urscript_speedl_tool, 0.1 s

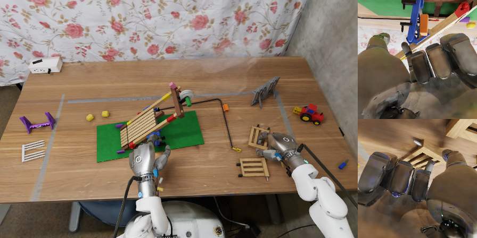R 327 875 463, -30 90 31, -33 20 -92, 22, tips -43 -149 238, -40 -177 238, -19 -147 138, 2 -149 134, 22 -157 126. L -57 777 420, 34 68 65, -73 -26 64, 26, tips -72 151 225, -70 185 225, -35 155 127, -17 158 124, 2 165 116. Camera 896, 0 83 56, 100 0 0

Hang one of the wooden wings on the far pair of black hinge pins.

speedl(in_tool([0.014, -0.002, 0.006, -0.02, -0.02, 0.00]), a=5) # right
rq_move(189) # right
set_thumb([0.000, 0.000, 0.000]) # right
set_index([0.000, 0.000, 0.000]) # right
set_middle([0.000, 0.000, 0.000]) # right
set_ring([0.000, 0.000, 0.000]) # right
set_little([0.000, 0.000, 0.000]) # right
speedl(in_tool([0.000, 0.000, 0.000, 0.00, 0.00, 0.00]), a=5) # left
rq_move(181) # left
set_thumb([0.000, 0.000, 0.000]) # left
set_index([0.000, 0.000, 0.000]) # left
set_middle([0.000, 0.000, 0.000]) # left
set_ring([0.000, 0.000, 0.000]) # left
set_little([0.000, 0.000, 0.000]) # left
